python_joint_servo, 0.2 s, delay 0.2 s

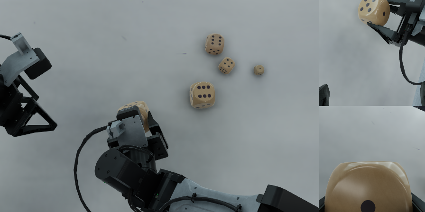R joints 62 102 45 9 48 20, 290 -27 77, 87 6 -49, 22 -93 28, 60. L joints -9 98 84 -77 43 40, 283 150 191, -12 -67 -73, -71 -46 54, 93. Camera 48 7 972, 29 -9 -95, -2 -100 9
right.servo_j([1.082, 1.773, 0.785, 0.165, 0.832, 0.344])
right.gripper.move(0.060)
left.servo_j([-0.157, 1.709, 1.460, -1.343, 0.752, 0.693])
left.gripper.move(0.093)

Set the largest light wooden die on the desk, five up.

right.servo_j([1.188, 1.711, 0.669, 0.547, 0.870, 0.059])
right.gripper.move(0.019)
left.servo_j([-0.248, 1.904, 1.540, -1.396, 0.924, 0.910])
